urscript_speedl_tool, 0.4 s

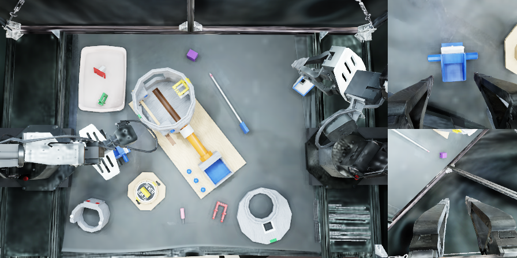R 226 496 173, -58 72 39, -68 -68 26, 24. L -238 780 9, 6 100 3, 51 0 -86, 61. Camera 846, 2 99 10, 100 -2 0

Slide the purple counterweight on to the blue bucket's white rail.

speedl(in_tool([0.000, 0.000, 0.000, 0.00, 0.00, 0.00]), a=5) # right
rq_move(152) # right
speedl(in_tool([0.000, 0.003, 0.041, 0.00, 0.00, 0.00]), a=5) # left
rq_move(2) # left
